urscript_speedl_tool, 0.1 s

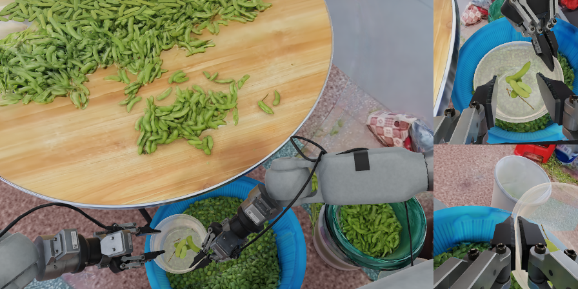R -54 875 144, -68 58 -44, -67 -27 69, 7. L -124 805 183, 71 66 26, 26 9 -96, 39. Camera 830, 0 89 46, 100 0 0

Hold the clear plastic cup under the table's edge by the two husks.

speedl(in_tool([-0.044, -0.067, -0.118, 0.13, 0.06, -0.11]), a=5) # right
rq_move(255) # right
speedl(in_tool([0.037, 0.060, 0.087, -0.32, 0.23, 0.61]), a=5) # left
rq_move(153) # left
